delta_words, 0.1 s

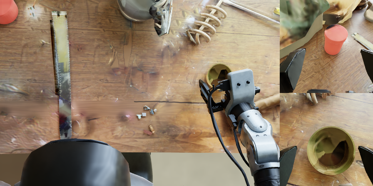R 307 822 71, -16 71 68, 98 2 21, 82. L -258 701 149, 57 45 69, 78 -6 -62, 78. Camera 853, 15 99 5, 99 -15 0

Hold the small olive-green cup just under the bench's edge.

R down 10 away 1 tipright 1 close 1 L right 13 down 4 away 2 tipnear 2 cw 8 tipleft 2 close 1
